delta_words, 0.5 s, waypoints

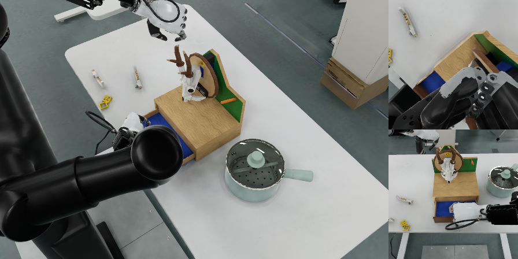R -157 895 602, 1 100 1, -58 0 82, 32, tips -67 131 180, -67 178 195, -65 125 143, -84 131 130, -103 137 119. L -70 699 835, 2 100 9, 100 -1 -9, 22, tips 38 115 194, 42 171 209, 45 124 154, 66 127 145, 87 134 139. Camera 998, 0 81 59, 100 0 0

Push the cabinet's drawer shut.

R left 26 down 54 away 18 tipnear 1 ccw 1 tipleft 1 open 6t500500500i500500500 L left 70 down 90 away 60 tipaway 2 ccw 10 tipleft 1 open 7t500501500i500499500
